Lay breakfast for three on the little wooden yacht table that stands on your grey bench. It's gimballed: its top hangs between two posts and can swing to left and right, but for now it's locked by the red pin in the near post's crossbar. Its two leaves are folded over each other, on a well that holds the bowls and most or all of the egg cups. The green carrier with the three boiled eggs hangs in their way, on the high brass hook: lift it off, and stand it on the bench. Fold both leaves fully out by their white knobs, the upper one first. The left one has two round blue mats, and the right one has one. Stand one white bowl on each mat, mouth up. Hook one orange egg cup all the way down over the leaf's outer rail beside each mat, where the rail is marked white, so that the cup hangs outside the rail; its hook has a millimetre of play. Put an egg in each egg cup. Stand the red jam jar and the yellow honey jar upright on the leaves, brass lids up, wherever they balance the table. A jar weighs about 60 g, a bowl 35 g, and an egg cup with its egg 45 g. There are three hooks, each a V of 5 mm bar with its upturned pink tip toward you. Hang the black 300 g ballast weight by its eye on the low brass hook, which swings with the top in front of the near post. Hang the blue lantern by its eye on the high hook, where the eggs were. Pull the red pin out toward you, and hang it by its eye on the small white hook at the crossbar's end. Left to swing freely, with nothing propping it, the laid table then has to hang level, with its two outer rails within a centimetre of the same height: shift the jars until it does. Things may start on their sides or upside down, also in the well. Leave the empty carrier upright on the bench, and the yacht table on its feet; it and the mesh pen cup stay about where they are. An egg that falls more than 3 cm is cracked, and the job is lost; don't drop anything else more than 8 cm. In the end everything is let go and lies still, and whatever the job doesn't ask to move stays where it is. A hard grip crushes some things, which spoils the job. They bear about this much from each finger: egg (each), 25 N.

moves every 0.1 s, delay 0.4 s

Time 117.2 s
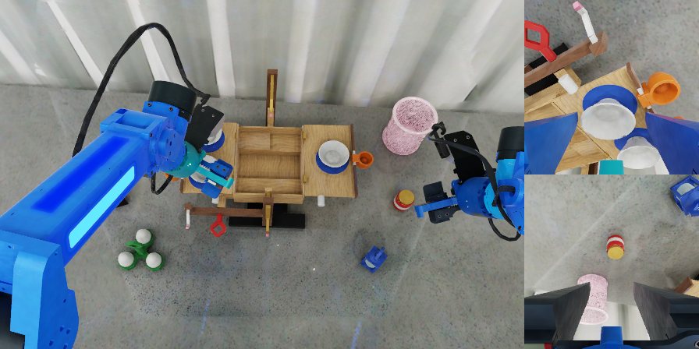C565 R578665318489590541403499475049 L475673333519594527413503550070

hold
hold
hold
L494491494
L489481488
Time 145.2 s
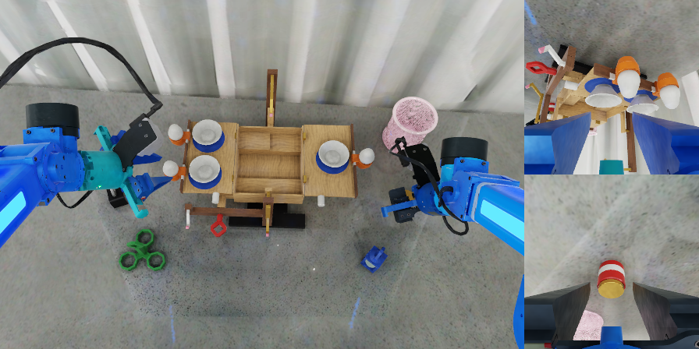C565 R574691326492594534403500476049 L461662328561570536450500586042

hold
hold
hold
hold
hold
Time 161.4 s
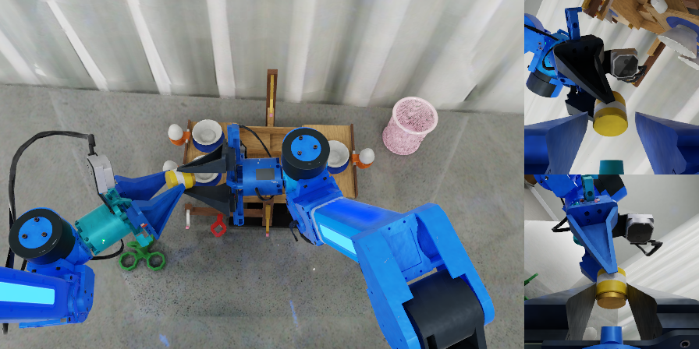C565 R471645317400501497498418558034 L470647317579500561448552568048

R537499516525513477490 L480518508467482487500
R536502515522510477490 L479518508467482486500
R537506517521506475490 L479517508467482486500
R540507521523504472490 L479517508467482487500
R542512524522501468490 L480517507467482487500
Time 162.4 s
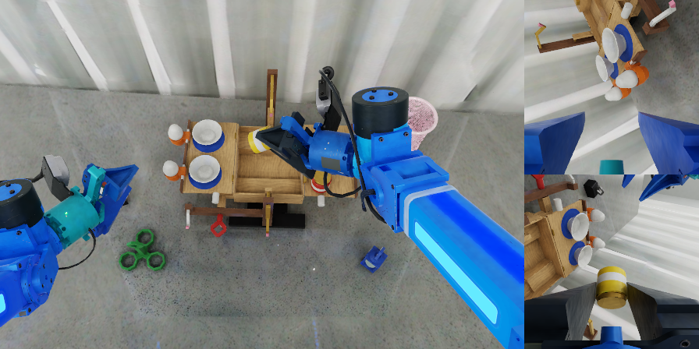C565 R504639331422546543448415496034 L449658322549546574462588471055

R532532526510490465490 L481518503467481487500
R531535526509488464490 L481518502467481487500
R525540525505486465490 L481517502467482488500
R520542523502484467490 L482517501466482488500
R512535514500488477490 L483516500467482488500
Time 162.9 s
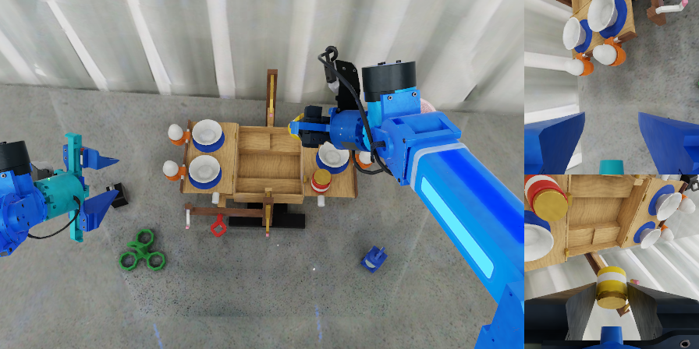C565 R520650343448571548415455475034 L440665326542571557492565425055

R507527506499492486490 L484516498468483488500
R502514503499497494490 L489512496476487491500
R500508502 L494508495483491494500
R499504500 L499503496491495497500
R499502500 L500502497495498499500
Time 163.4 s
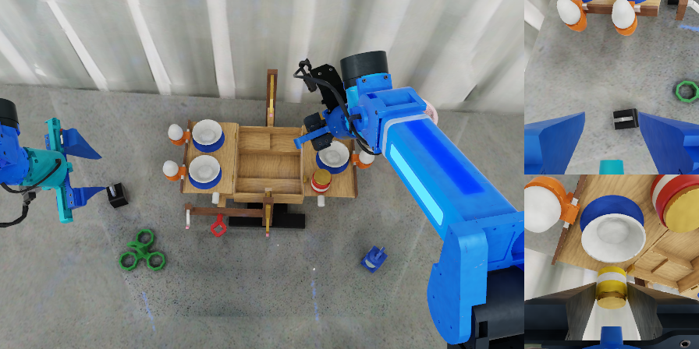C565 R530668353476586544411498454034 L431671331544585530524521405055

L500502497497499499500
L500502498
L500502498
L501501498
hold
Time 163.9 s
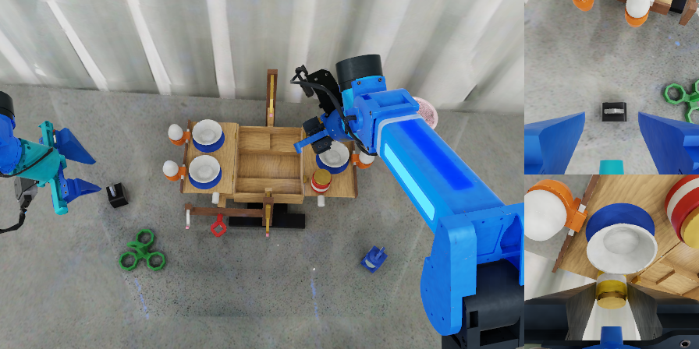C565 R531671354478588543412501453034 L429674330547586519534503406055

hold
hold
hold
hold
hold
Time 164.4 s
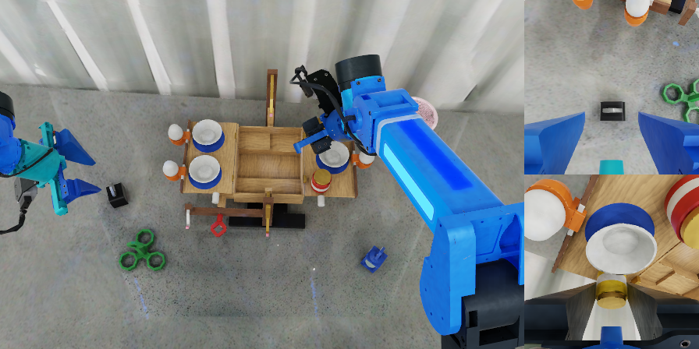C565 R530672354478588543412501452034 L428674330547586518534501406055

R500500500500500500516
R500500500500500500516
R500500500500500500514
hold
hold
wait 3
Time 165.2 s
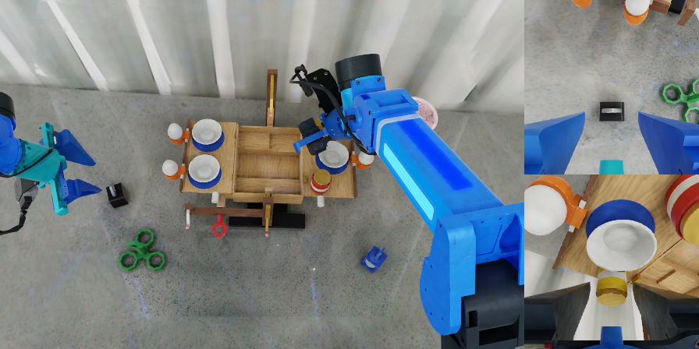C565 R530671354478587543412501453048 L429674330547586518535501406055

R502495496 L500511500
R503489493 L500523501
R504485493 L500537500
R504484495 L499543501
R503491496 L499534502
R502496497 L499523502
R501498498 L499509502
R501497499 L499504501
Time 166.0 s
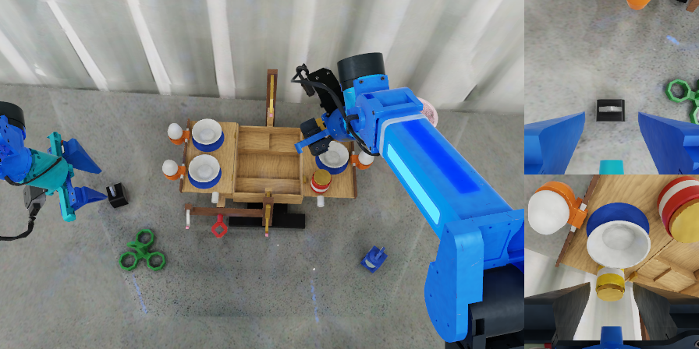C565 R531668352478588543412501453049 L429684330547586517534500406055

R501497500
hold
hold
hold
hold
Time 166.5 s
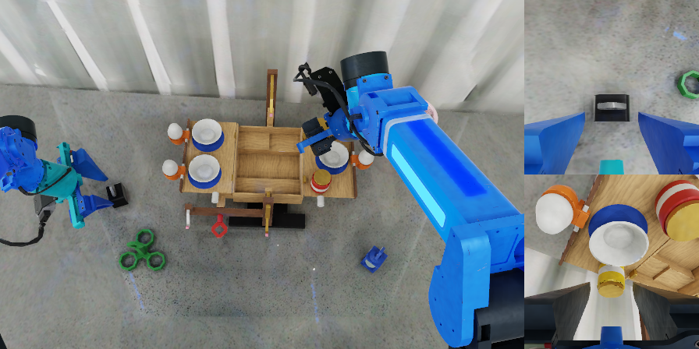C565 R532667351478588543412501453049 L429691330547586518534501406055

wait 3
L503505501
L506510502
L508512503
L507510503
L504505503
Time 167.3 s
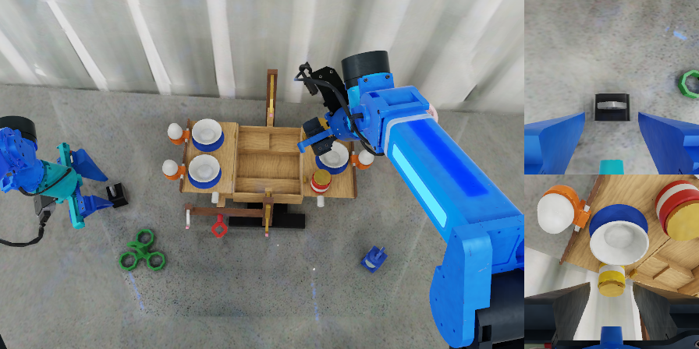C565 R532667351478588543412501453049 L428692330547586518535501406055

L502501501
L501500501501500500460
L501500501500501500460
L501498501500501500460
L501498501500500500461
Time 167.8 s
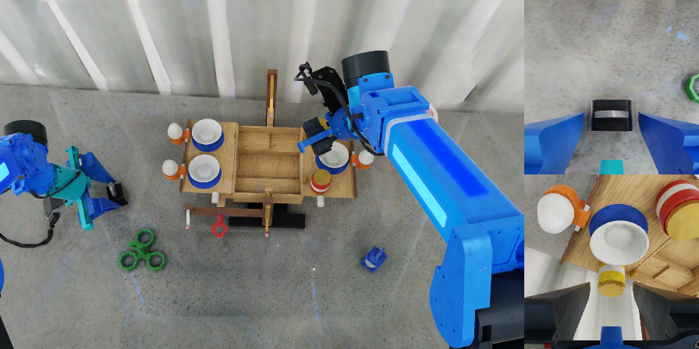C565 R532667351478588543412501453049 L431696331547586518535501406055

L501498501501500500461
L501499501501500500461
hold
hold
hold
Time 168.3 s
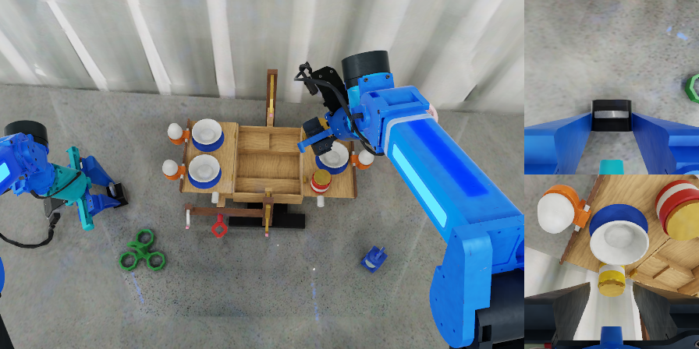C565 R532667351478588543412501453049 L431696331547586518535500406040

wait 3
R502489490501498501500 L500489499503507502490
R506479480502497502500 L500479496506513503490
R512474471504495503500 L499474493512523505490
R516478465505493503500 L498474492516529506490
R520488460505492503500 L498479490517533507490
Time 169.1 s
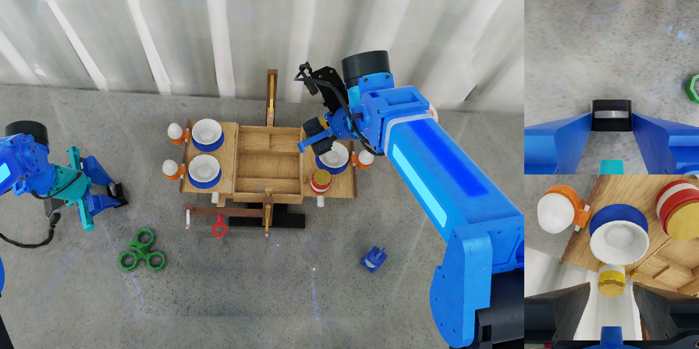C565 R532667350478588543412501453049 L431696331547587518534501406040

R521494459506491503500 L498479489517534508490
R522499460506491504500 L500480489517535508490
R522500460506491504500 L501480489517535508490
R522503460506490504500 L502481489518535507490
R522506460506490504500 L503481489518535507490
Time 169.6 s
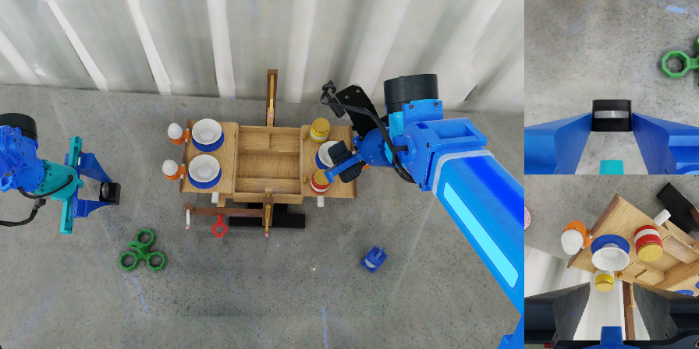C565 R539657334470584545416499445049 L430687327545587517495521402040

R522512461506490504500 L505482489518535507490
R521516462507489504500 L507483488518535507490
R520521464507489504500 L510485487518535507490
R520522465507489504500 L511486487518536507490
R515518472506491503500 L512487489518536507490
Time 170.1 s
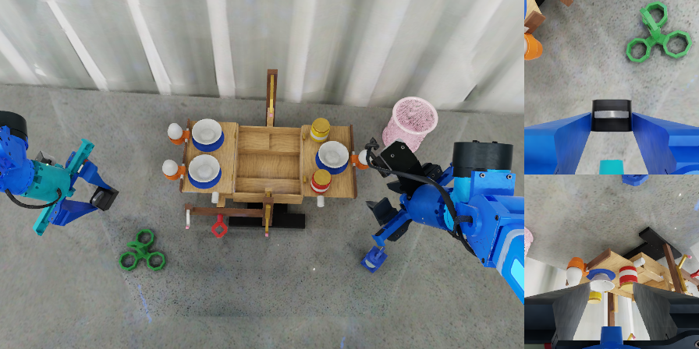C565 R551659313459579546424498435049 L431679321544588516445540427040

R510513479505492503500 L512487490518535507490
R503507489503495502500 L514489489518535507490
R499503495501497501500 L515490489519535507490
R497501498 L516491490519536506490
R497501498 L516492491519536506490
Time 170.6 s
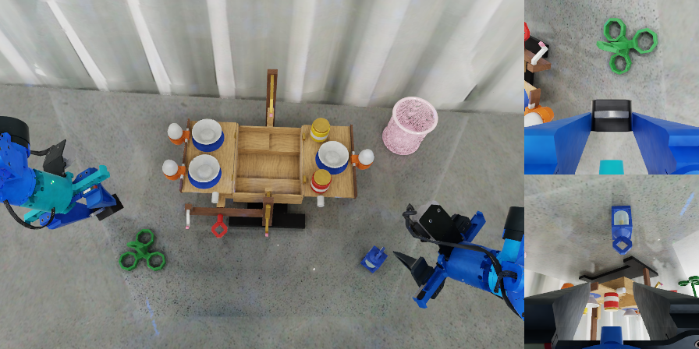C565 R561668297448572546433499426049 L435674314543589514414545477040

R497501498 L516493491518536506490
R497501498 L517494492518535506490
R497501498 L518495493518535506490
R498501498 L519496493519535506490
L519498494518536506490
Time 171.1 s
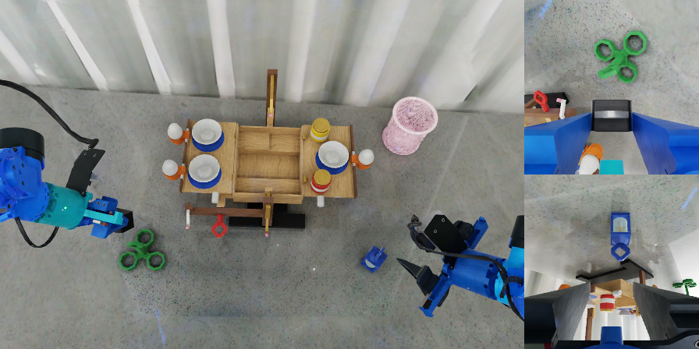C565 R562669295447571546435501424049 L442671307541590514413534536040

L519499495518536505490
L519500496518535505490
L519500495518535505490
L520500497518535506490
L520501497518535505490
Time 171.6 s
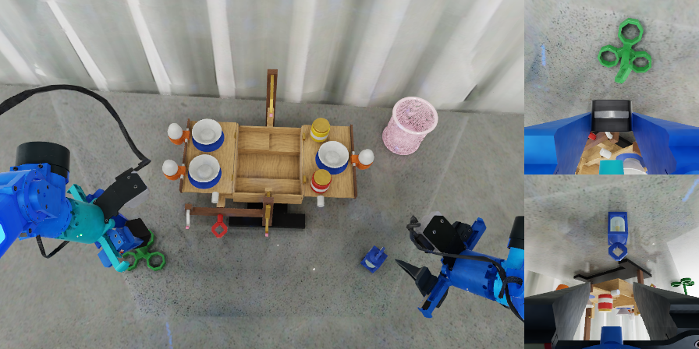C565 R561669295446571546435500424049 L450671302540591514444512582040

L520502498518535505490
L520503498518535505490
L521503498518535505490
L521504499518535505490
L521504499518535506490
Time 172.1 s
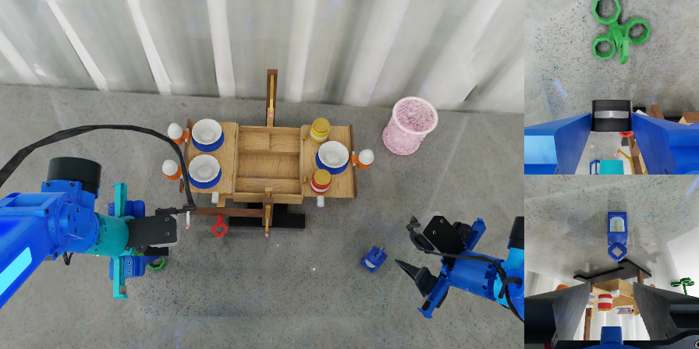C565 R561670295446571546435500424049 L458673298539591514495486599040

L521504499518535506490
L520504499517534505490
L520504500516533505490
L515503501512525503490
L510502501509517502490
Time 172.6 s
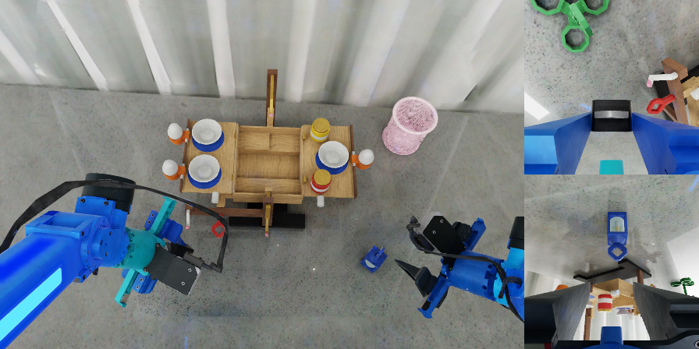C565 R561670295446571546435500424049 L467676296538591515544467584040

L505499502505508500490
L504498502503504499490
L502497503
L502497502
L502497502
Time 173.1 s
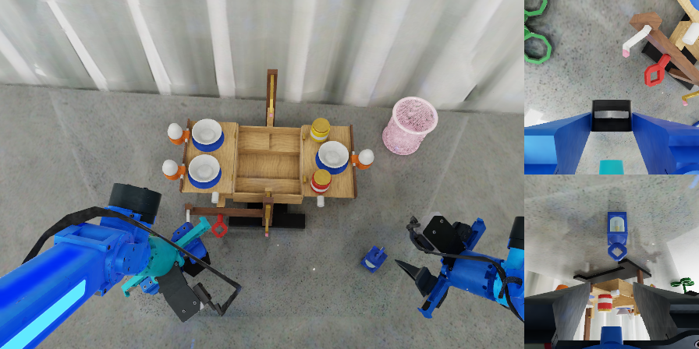C565 R561670295446571546435500424049 L474679294538591517576459550040

L502497502
L502497502
L502498502
L502498501
hold
hold
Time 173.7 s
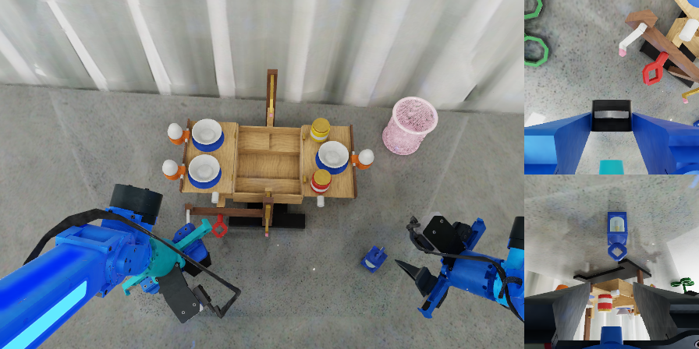C565 R561670295446571546435500424049 L474679294538591517578458547040

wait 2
L511504502501505505490
L521508504502510510490
L534514506504517518490
L539518506505520523490
L542519506507522525490
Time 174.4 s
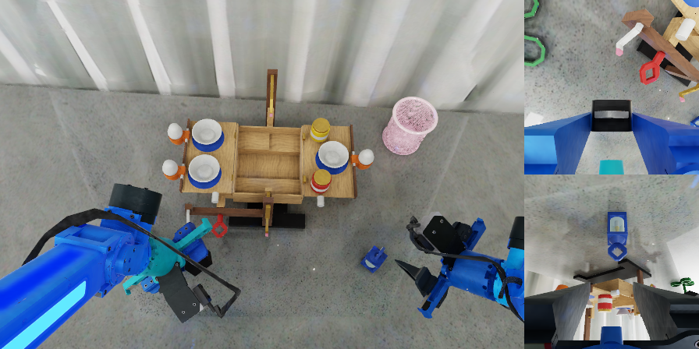C565 R561670295446571546435500424049 L475679295539590517578458546040

L540519507507522526490
L532517509506519524490
L526515509505516522490
L509510510504509515490
L498506511502504510490
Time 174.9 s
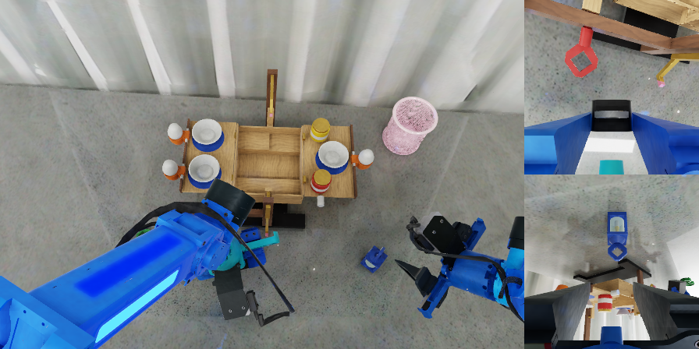C565 R561670295446571546435500424049 L496685297519597516596479515040

L491502508501501506490
L491501506502500505490
L492501502501500505490
L494501501501500504490
L494502501501500504490
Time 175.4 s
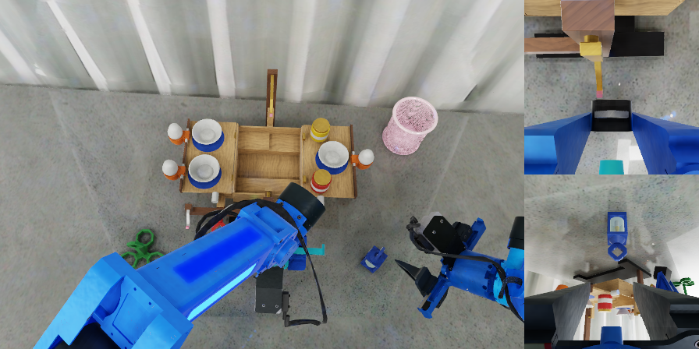C565 R561670295446571546435500424049 L507690301504598518600497496040

L494502501501500504490
L495502500501500503490
L497501500
hold
hold
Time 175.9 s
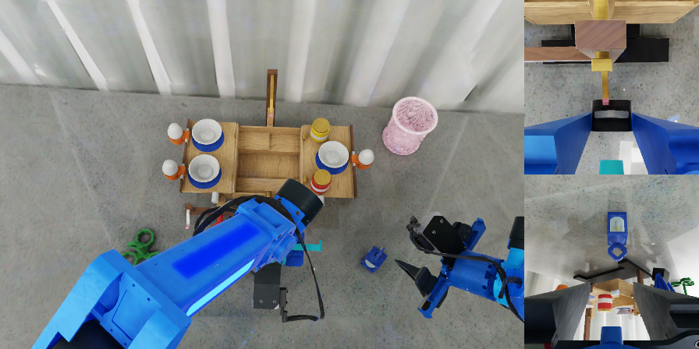C565 R561670295446571546435500424049 L506690302502598519600499496040

L499501502
L499501504
L499501506
L500500508
L500501508
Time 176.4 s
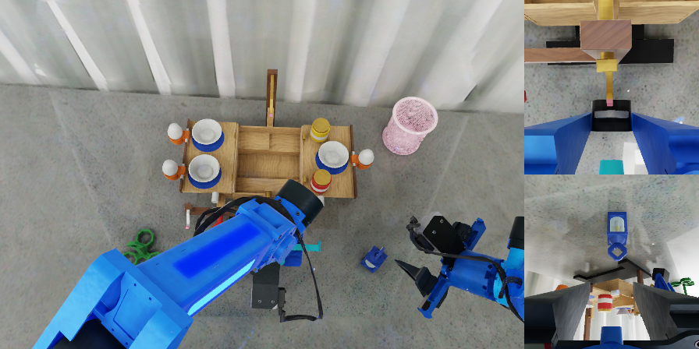C565 R561670295446571546435500424049 L505690302500598520600501496040

L500503507
L499504506
L500504506
L500503506506500500490
L501502506513500500490
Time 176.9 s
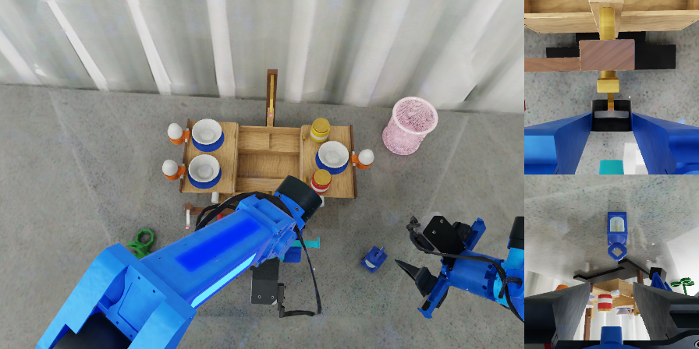C565 R561670295446571546435500424049 L505691304500598520600501496040

L501500506515500500490
L501500505513500499490
L501500504508499499490
L500500502504499499490
hold
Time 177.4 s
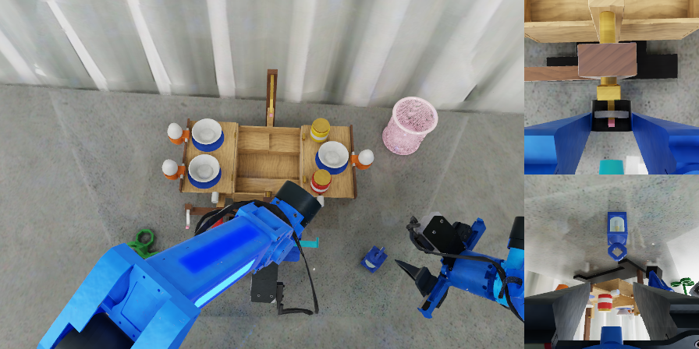C565 R561670295446571546435500424049 L505693307500596529600502495040

hold
hold
hold
L500500501500499500523
L500500501500500500523
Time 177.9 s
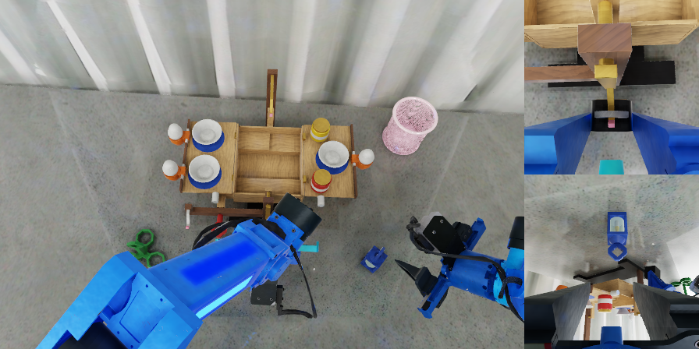C565 R561670295446571546435500424049 L505693308500592538600502495040

L500500500500500500520
hold
hold
hold
hold
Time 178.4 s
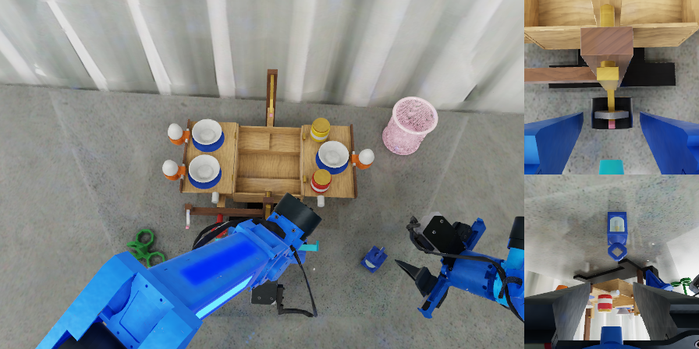C565 R561670295446571546435500424049 L505692308500592539600502496060

hold
R498511500 L497490493
R495523500 L495479488
R493535501 L480474478
R493539504 L466477470
R496531505 L455480469
R499521506502502498500 L453480474
R502510505502502498500 L450483485
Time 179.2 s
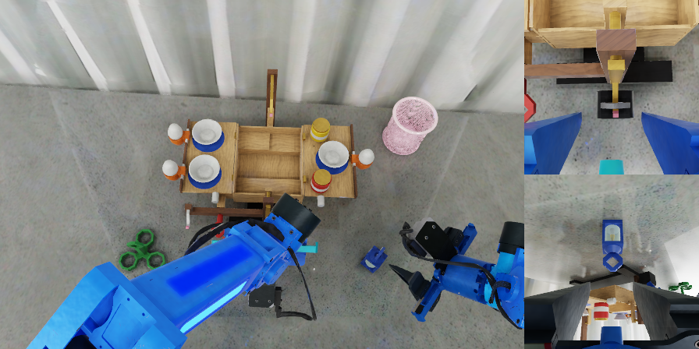C565 R559676294445571544436499423049 L503687305501592539600501496062

R502504502 L447486494
R503501502 L446491504
R503501501 L447494512
R502501501 L461497512500503501500
R502501501 L474498510500503501500
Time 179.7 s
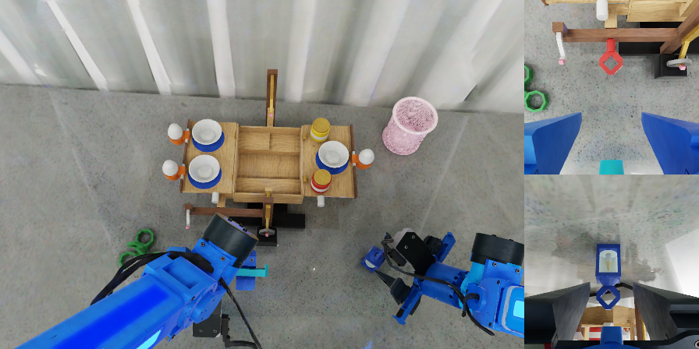C565 R557687295445570545436500423049 L481677294500592539600501497062

R502501501 L490499505500503500500
L497498503
L502498502
L501498502
L501498502
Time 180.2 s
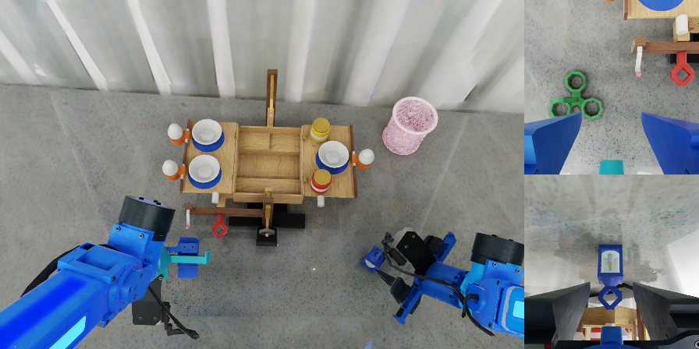C565 R557687295446571546436500423049 L461675298499593538600502498062

L500498502
L500498502
L500499501
hold
hold
hold
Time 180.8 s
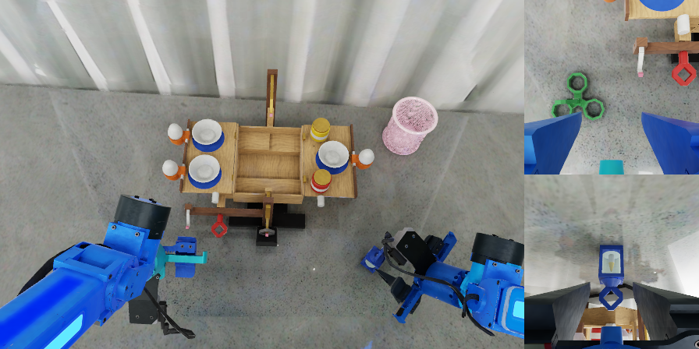C565 R558687295446571546435501424049 L461675298500593538600501496062

hold
R497504502
R493507505500501500500
R492508507
R493507507
R496504505
R498501503
R500499502500500500460
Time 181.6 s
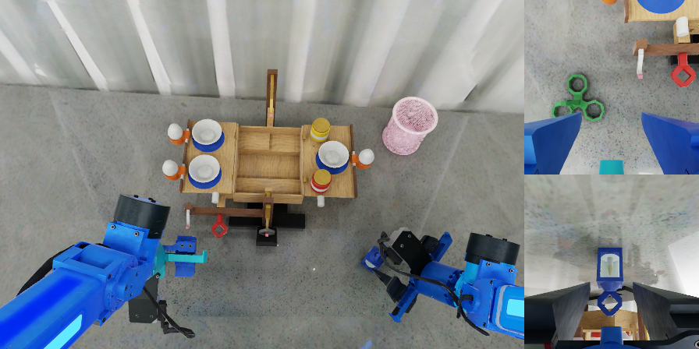C565 R556689296447571546435500424049 L461675299500592538600501496062

R500500501500500500460
R499500500500500500465
R499500500500500500471
R499500500500500500471
R500500499500500500471
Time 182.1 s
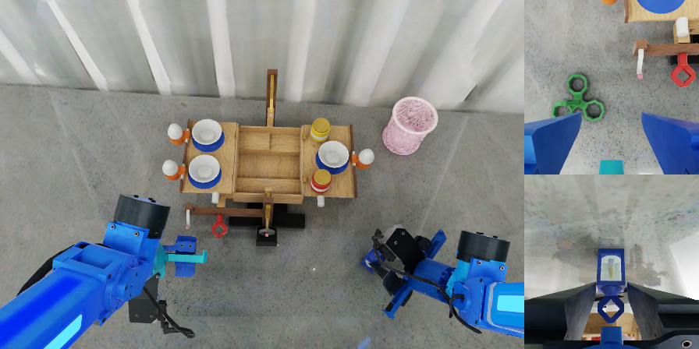C565 R555690297447571546435500424033 L461675299500592538600501496062

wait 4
R494486501498503500490
R488472503497506500490
R477457510496512501490
R470453511493516502490
R467452512491519502490
R468452512491521502490
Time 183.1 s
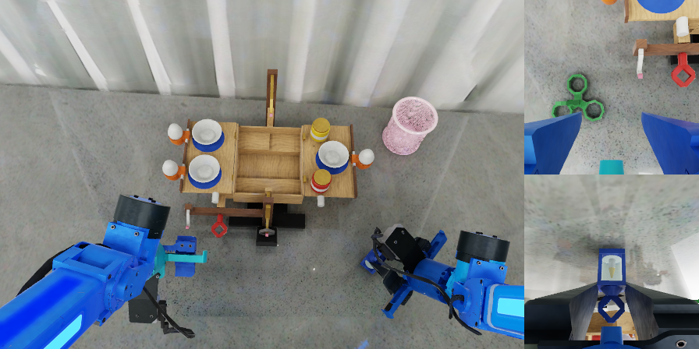C565 R554687297449572547433500426030 L461675299500592538600501496062

R467455516490522502490
R466458520490523502490
R465467528490524502490
R464475535491524501490
R465488542491523501490
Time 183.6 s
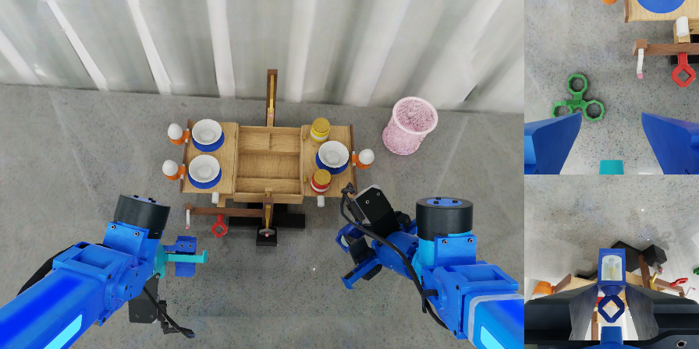C565 R538666303459577550418493443030 L461675299500592538600501496062

R466494546492522501490
R468499548492522501490
R468500548492521500490
R473501543493518500490
R478502537494516500490
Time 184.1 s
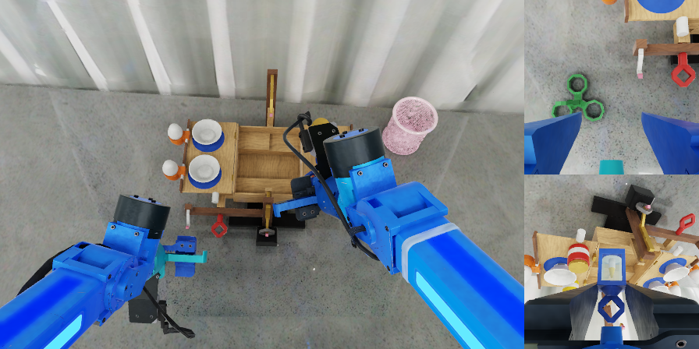C565 R519654319474584548405485474030 L461675299500592538600501496062

R490502526496511500490
R498501517499506499490
R502500510
R502499507
R502499505
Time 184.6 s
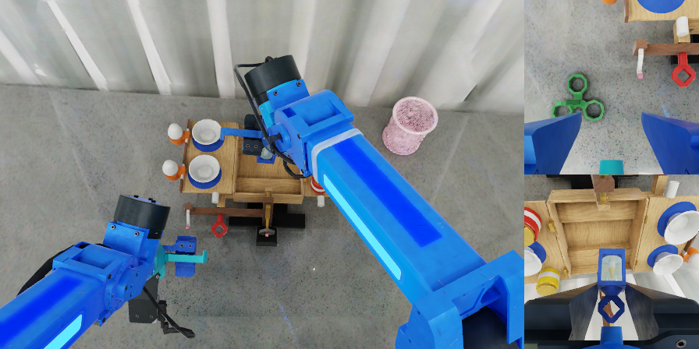C565 R505654339485589544402483502030 L461675299500592538600501496062

R502499505
R502498505
R502498505
R501499504
R500499503
R500500502
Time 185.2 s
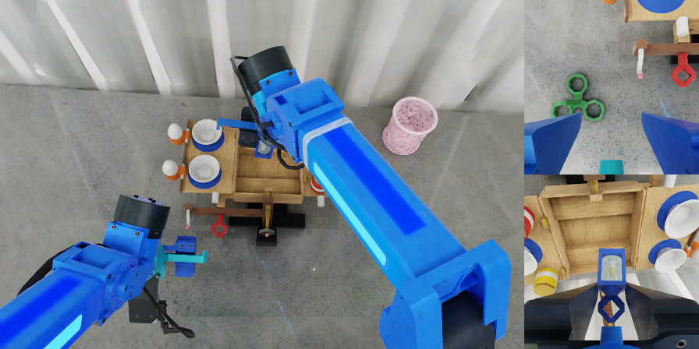C565 R504655341487590542402483505030 L461675299500592538600501496062

hold
hold
hold
hold
R500500502
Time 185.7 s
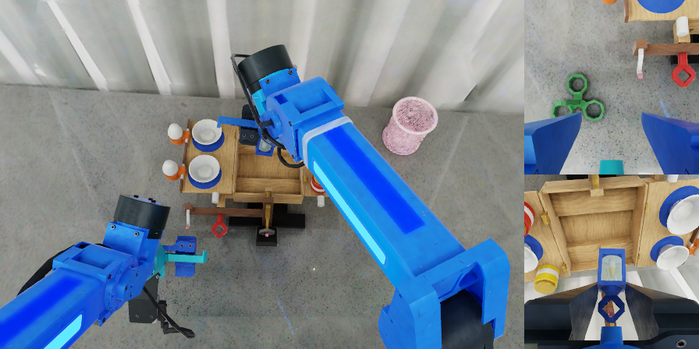C565 R505655342488589544401484506030 L461675299500592538600501496062

R500500505
R501501506
R501502505499500499490
R501503504
R501503504
R501504504
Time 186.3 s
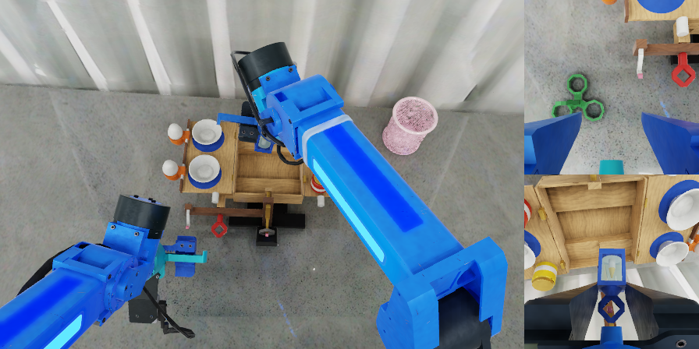C565 R505654344488589545402484506030 L461675299500592538600501496062

R500504504
R501504503506499496490
R501503503512499493490
R501499505517499491490
R502499505518498491490
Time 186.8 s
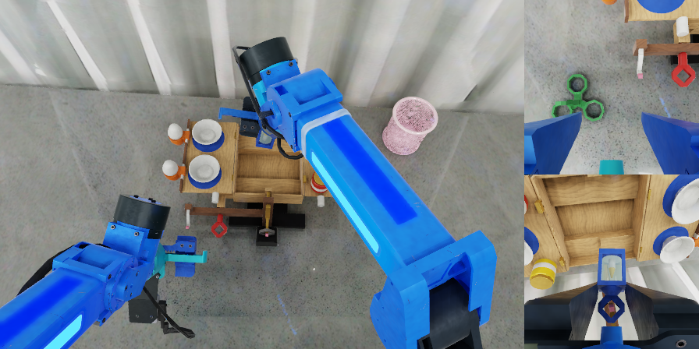C565 R505655347489589544402484507030 L461675299500592538600501496062

R502498504515498493490
R502498503512499494490
R501498502506499496490
R501498501503499497490
hold
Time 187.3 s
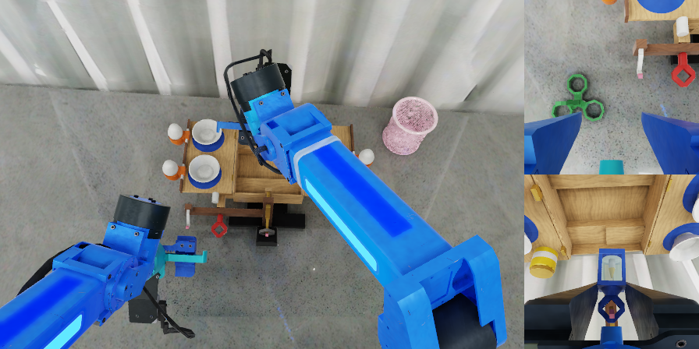C565 R506657348496579561400493503030 L461675299500592538600501496062

hold
R500498499
R500498499
hold
hold
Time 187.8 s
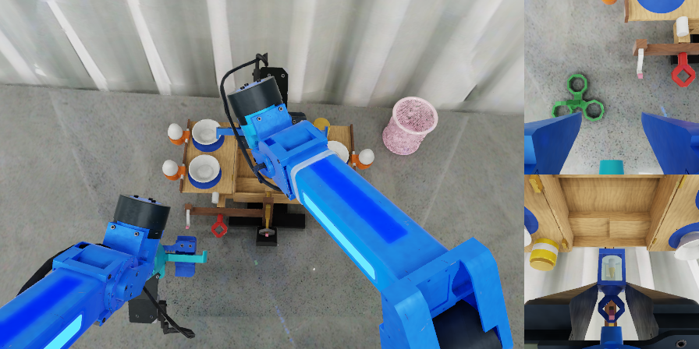C565 R506657349499574567400497501030 L461675299500592538600501496062

hold
hold
hold
R500500500500500501525
R500500500500500501525
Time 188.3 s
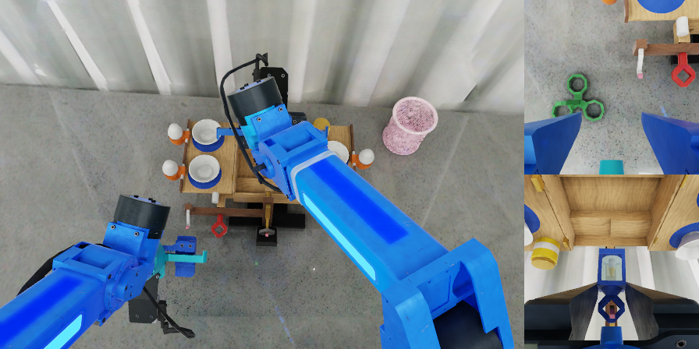C565 R506657349499574568400498501030 L461675299500592538600501496062

R499500501500500501521
hold
hold
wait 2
R500493492 L511499504508500500490
R500485484 L522499508516500499490
